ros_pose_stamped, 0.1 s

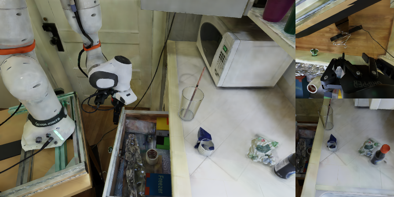R 265 -3 -130, -22 -2 -98, 37 92 -10, 67. Camera 211 -565 555, 27 66 -70, 92 -38 0
pose: {position: {x: 0.2651, y: -0.0029, z: -0.1300}, orientation: {x: -0.191, y: -0.975, z: 0.033, w: 0.105}}
gripper: {position: 0.0673}

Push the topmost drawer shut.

pose: {position: {x: 0.2726, y: -0.0064, z: -0.1300}, orientation: {x: -0.192, y: -0.976, z: 0.035, w: 0.096}}
gripper: {position: 0.0674}
